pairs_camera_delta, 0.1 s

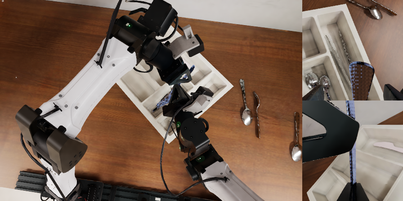R 80 -40 597, -13 -88 46, 81 17 56, 4. L 97 -81 567, 67 28 69, 27 77 -58, 54. Camera 747, 0 -27 -96

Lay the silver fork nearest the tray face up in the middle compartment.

R: position x=+0 y=+0 z=+0 rotation rx=-0.1 ry=+0.0 rz=+0.0 grip=-4 | L: position x=+6 y=+5 z=+2 rotation rx=-0.7 ry=+0.3 rz=+0.2 grip=+1
